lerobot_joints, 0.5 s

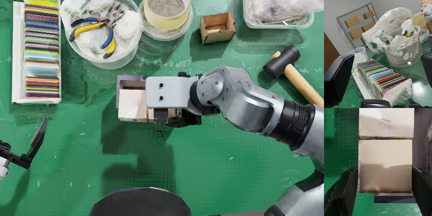R joints -106 -66 69 -18 68 56 45, 255 -35 72, 3 50 -87, 100 -7 -1, 53. L joints -63 116 -109 -13 -48 -75 10, 248 213 130, 83 -55 9, -47 -77 -43, 81. Camera 130 -7 746, 18 -3 -98, -5 -100 2
{"right_j1.pos": -106.1, "right_j2.pos": -65.8, "right_j3.pos": 69.3, "right_j4.pos": -18.2, "right_j5.pos": 67.5, "right_j6.pos": 55.6, "right_j7.pos": 44.5, "right_grip.pos": 65, "left_j1.pos": -62.7, "left_j2.pos": 116.1, "left_j3.pos": -109.1, "left_j4.pos": -13.3, "left_j5.pos": -48.2, "left_j6.pos": -75.5, "left_j7.pos": 10.4, "left_grip.pos": 99}

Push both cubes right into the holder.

{"right_j1.pos": -105.7, "right_j2.pos": -66.2, "right_j3.pos": 69.1, "right_j4.pos": -18.4, "right_j5.pos": 68.0, "right_j6.pos": 55.6, "right_j7.pos": 43.8, "right_grip.pos": 72, "left_j1.pos": -62.7, "left_j2.pos": 116.1, "left_j3.pos": -109.1, "left_j4.pos": -13.3, "left_j5.pos": -48.2, "left_j6.pos": -75.5, "left_j7.pos": 10.4, "left_grip.pos": 99}
